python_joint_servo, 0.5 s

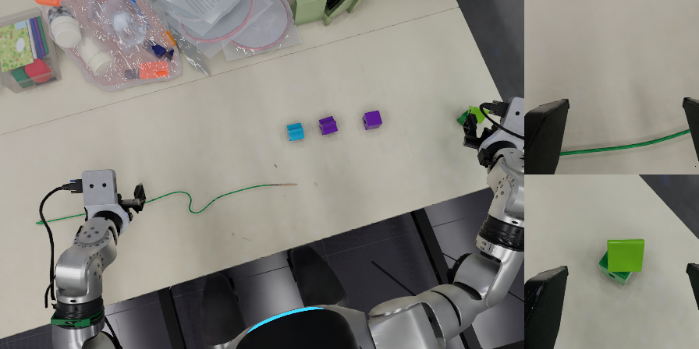R joints -7 -57 -40 11 47 63 -2, 263 -470 104, 66 -43 -62, -54 -84 -1, 65. L joints -32 59 -7 -8 -70 68 11, 346 214 77, 67 -15 -72, -22 -97 0, 62. Camera 126 11 857, 21 -7 -97, -29 -96 0
right.servo_j([-0.121, -0.990, -0.705, 0.189, 0.825, 1.107, -0.029])
right.gripper.move(0.065)
left.servo_j([-0.564, 1.028, -0.118, -0.140, -1.230, 1.188, 0.192])
left.gripper.move(0.062)

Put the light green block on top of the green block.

finish()
